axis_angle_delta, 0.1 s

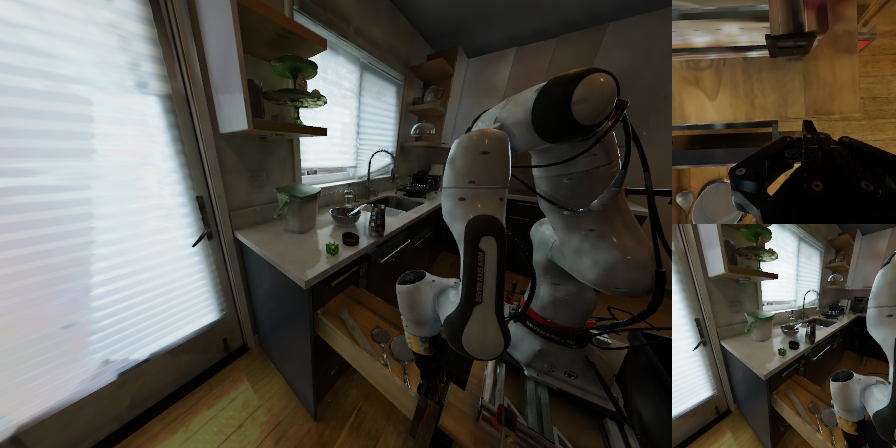R 159 258 -187, -35 1 -94, 4 100 -1, 0. Camera 159 659 413, 63 -69 -36, -74 -68 1

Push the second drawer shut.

position: 0.1 0.0 -1.4; rotation: 0.28 -0.37 0.89 2.2
